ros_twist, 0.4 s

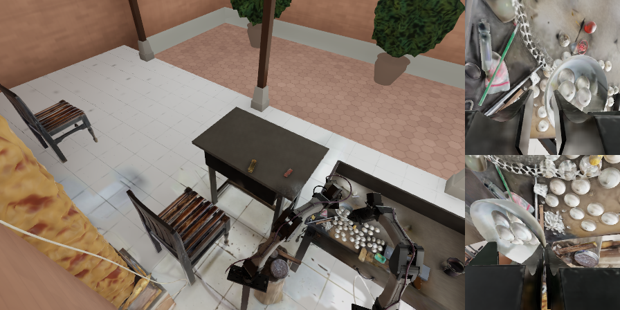R 439 -157 128, 39 21 -90, -76 -47 -44, 2. L 493 -70 134, 65 -42 -64, -12 -88 46, 23. Camera -433 259 1379, 66 21 -72, 30 -95 0

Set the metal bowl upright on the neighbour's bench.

right_twist: {linear: {x: 0.000, y: 0.000, z: 0.000}, angular: {x: 0.00, y: 0.00, z: 0.00}}
right_gripper: {position: 0.000}
left_twist: {linear: {x: 0.001, y: 0.001, z: 0.000}, angular: {x: 0.00, y: 0.00, z: 0.00}}
left_gripper: {position: 0.022}
